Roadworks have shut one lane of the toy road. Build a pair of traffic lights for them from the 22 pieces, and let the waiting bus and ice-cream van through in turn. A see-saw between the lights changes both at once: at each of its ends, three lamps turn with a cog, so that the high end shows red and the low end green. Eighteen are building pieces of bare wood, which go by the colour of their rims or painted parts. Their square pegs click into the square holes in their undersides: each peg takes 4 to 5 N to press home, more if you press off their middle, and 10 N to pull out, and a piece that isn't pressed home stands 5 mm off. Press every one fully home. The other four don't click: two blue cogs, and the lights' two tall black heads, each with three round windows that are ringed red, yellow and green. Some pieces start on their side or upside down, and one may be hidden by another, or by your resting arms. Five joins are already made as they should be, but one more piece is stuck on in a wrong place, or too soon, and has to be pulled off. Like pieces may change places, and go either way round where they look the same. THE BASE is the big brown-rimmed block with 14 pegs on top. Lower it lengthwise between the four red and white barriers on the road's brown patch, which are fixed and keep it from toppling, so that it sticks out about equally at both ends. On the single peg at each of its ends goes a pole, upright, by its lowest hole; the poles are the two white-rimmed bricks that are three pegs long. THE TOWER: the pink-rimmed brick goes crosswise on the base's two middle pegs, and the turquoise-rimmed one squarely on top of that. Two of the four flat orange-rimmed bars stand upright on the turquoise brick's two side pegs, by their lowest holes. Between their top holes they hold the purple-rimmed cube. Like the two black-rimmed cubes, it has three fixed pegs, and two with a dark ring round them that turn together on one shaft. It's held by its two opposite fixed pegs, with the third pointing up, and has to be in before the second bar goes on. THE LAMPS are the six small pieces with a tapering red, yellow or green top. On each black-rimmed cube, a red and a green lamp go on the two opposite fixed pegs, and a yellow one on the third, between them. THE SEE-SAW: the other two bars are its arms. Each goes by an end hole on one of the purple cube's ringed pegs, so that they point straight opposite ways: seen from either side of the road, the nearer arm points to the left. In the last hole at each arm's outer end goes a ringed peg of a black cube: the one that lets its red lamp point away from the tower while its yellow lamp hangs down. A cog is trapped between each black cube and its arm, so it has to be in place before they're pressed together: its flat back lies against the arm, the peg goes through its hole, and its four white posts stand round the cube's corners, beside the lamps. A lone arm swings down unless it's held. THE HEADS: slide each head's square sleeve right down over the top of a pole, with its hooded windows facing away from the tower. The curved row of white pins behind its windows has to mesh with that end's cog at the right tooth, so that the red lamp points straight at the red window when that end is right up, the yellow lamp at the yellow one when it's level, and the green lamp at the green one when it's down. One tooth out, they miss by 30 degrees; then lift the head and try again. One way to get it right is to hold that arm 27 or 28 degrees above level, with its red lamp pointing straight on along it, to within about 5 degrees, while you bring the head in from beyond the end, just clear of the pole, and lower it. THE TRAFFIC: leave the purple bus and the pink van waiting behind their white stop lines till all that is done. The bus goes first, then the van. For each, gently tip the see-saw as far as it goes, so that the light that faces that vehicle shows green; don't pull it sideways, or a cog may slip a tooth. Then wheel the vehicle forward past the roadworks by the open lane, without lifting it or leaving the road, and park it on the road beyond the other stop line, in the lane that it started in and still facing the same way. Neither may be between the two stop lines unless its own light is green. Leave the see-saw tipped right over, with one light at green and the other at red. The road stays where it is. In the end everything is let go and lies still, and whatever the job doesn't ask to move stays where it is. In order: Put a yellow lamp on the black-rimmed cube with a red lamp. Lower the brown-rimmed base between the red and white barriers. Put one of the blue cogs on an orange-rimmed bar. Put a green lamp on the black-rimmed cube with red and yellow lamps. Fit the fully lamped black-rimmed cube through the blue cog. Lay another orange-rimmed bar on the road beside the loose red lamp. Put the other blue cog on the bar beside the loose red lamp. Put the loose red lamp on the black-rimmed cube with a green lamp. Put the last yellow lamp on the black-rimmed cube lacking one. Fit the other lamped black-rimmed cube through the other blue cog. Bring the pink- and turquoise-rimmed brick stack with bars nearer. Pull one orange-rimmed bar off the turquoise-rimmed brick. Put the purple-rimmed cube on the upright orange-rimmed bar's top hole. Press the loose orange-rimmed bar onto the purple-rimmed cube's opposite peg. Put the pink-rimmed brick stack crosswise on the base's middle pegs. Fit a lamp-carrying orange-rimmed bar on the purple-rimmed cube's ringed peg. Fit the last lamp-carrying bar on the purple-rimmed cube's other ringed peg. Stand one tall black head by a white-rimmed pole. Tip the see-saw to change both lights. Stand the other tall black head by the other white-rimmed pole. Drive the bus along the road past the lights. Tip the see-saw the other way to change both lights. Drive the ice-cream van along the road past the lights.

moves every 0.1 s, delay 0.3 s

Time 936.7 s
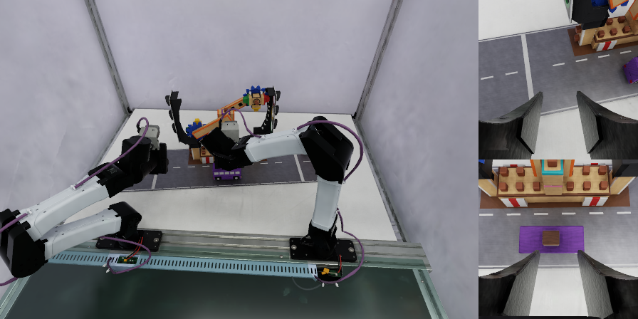C544 R491678436498554584600500503048 L432670431513536592599500486043

R498496500 L500498502
R499496500 L500498502
R499497499 L499498502
L499499502
hold
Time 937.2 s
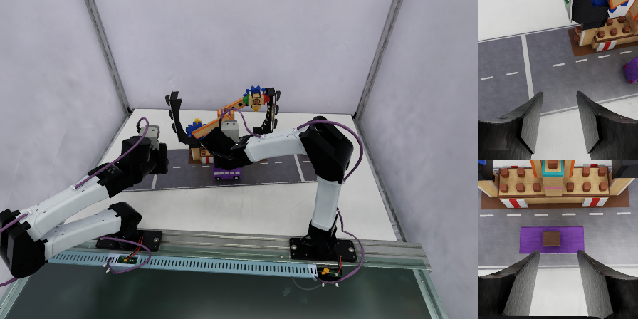C544 R491678437498553585600500503048 L432670431513536592599500486043

hold
R498502501
R497505503
R495512507
